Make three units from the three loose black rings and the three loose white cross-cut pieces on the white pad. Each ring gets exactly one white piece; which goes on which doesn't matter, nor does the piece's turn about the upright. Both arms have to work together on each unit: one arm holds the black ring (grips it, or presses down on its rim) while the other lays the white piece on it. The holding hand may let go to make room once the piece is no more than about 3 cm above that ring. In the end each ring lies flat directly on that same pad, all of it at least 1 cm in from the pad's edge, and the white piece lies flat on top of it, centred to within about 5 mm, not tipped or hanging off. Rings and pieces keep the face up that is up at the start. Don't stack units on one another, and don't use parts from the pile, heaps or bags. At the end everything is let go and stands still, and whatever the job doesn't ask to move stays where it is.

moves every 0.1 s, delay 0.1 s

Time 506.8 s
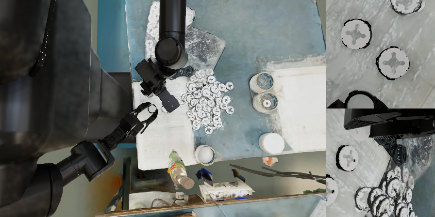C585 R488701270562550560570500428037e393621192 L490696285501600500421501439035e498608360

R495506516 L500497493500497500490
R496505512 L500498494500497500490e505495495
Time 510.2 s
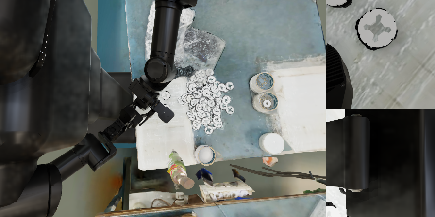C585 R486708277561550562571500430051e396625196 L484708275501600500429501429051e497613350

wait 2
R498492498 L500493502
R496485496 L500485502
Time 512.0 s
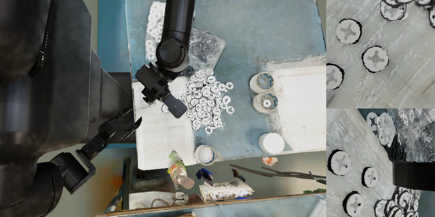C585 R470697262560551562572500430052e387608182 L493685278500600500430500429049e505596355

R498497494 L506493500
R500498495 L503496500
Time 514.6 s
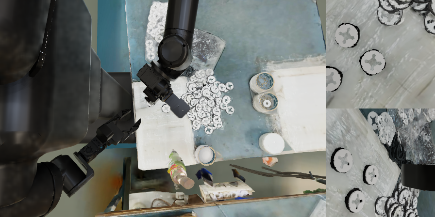C585 R469696260561550562571500430052e387607181 L494683278501600500429501429048e506593355

hold
hold
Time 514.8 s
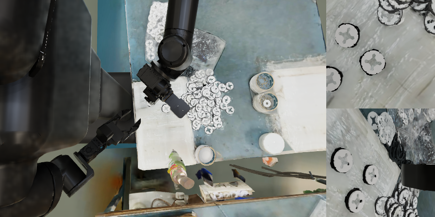C585 R469696260561550562571500430052e387607181 L494683278501600500429501429048e506593355

done
